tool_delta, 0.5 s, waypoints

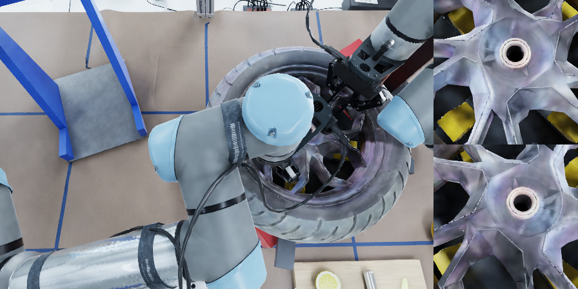R 284 573 303, -15 98 -14, -67 1 74, 30. L 121 571 173, 16 98 11, 58 0 -82, 29. Camera 794, 1 94 33, 100 -1 0

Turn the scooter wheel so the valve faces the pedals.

R500500461500500500499 L501500462500500500499
